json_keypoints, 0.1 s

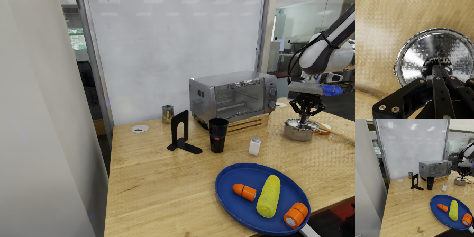R 424 -327 82, -2 0 -100, 100 0 -2, 3. Camera 291 528 422, 68 -61 -41, -68 -73 -4
{"arm": {"points": [425.8, -327.7, 202.2, 412.1, -327.2, 82.5, 435.0, -327.2, 82.0]}}

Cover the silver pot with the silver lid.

{"arm": {"points": [431.1, -330.0, 194.4, 420.4, -329.7, 74.5, 440.4, -329.9, 74.4]}}
